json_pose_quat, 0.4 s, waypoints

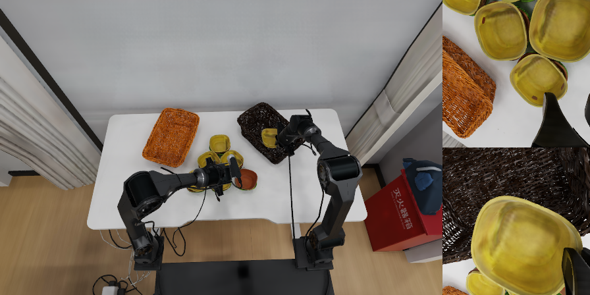R 392 -202 173, 18 15 -97, -92 -31 -22, 4. L 242 74 178, 35 18 -92, -86 -33 -39, 30. Camera -188 31 1152, 50 1 -87, 0 -100 -1
{"right": {"position": [0.392, -0.202, 0.173], "rotation": [0.116, -0.809, 0.575, -0.029], "gripper": 0.004}, "left": {"position": [0.242, 0.074, 0.178], "rotation": [0.176, -0.809, 0.553, -0.098], "gripper": 0.030}}

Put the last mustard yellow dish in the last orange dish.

{"right": {"position": [0.349, -0.165, 0.182], "rotation": [0.136, -0.914, 0.382, -0.021], "gripper": 0.000}, "left": {"position": [0.255, 0.165, 0.184], "rotation": [0.161, -0.823, 0.537, -0.087], "gripper": 0.037}}
